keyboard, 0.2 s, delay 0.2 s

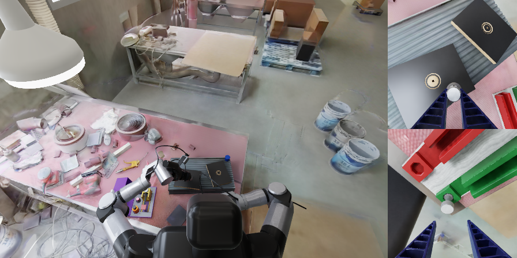R 181 1126 193, 7 97 -23, 84 6 54, 45. L -9 1030 522, 50 79 37, 80 -25 -54, 19. Camera 1234, 1 75 66, 100 -2 0

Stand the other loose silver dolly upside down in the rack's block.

R> d1 r10 w20 i1 e1 j5 L> d6 r3 s1 k2 l4 x15
